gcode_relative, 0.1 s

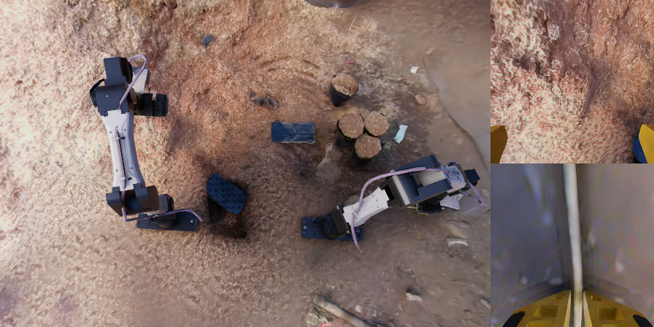R 100 -592 12, -10 -3 -99, -99 4 10, 8. L 274 325 308, 46 -1 -89, -1 -100 1, 94. Camera -260 -5 1227, 37 2 -93, 6 -100 0

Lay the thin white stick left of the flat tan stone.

T1 G91 G1 X0.0 Y1.3 Z9.4 A0.4 B0.0 C-0.1 S2.0
